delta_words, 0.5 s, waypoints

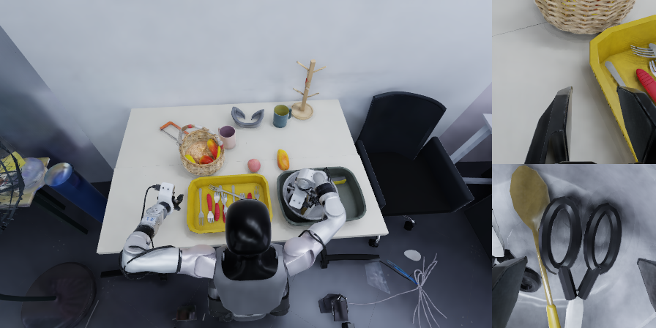R 228 1012 508, 3 100 5, -90 1 44, 81. L -272 950 487, 22 57 79, 97 -1 -25, 33. Camera 1071, 0 83 55, 100 0 0

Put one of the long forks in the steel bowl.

R left 73 up 55 away 7 tipnear 2 cw 17 tipleft 8 close 51 L right 0 tipaway 0 close 1
